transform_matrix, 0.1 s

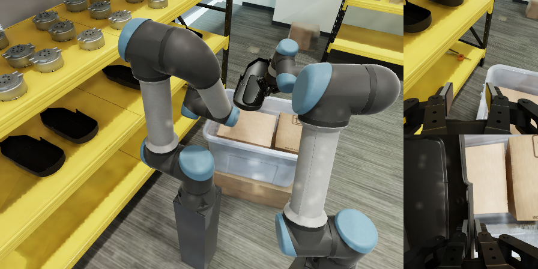R 544 186 143, 22 20 -96, 14 -98 -17, 6. L 457 467 184, 74 33 -59, 43 -90 4, 38. Camera -500 -37 952, 60 32 -73, 47 -88 0
right matrix: 0.967 0.136 0.215 0.544 0.093 -0.976 0.199 0.186 0.237 -0.172 -0.956 0.143; gripper: 0.006
left matrix: 0.514 0.434 0.740 0.457 0.282 -0.900 0.332 0.467 0.810 0.038 -0.585 0.184; gripper: 0.038

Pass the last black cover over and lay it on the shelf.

right gripper: 0.000
left matrix: 0.578 0.237 0.781 0.476 0.162 -0.971 0.175 0.355 0.800 0.025 -0.600 0.188
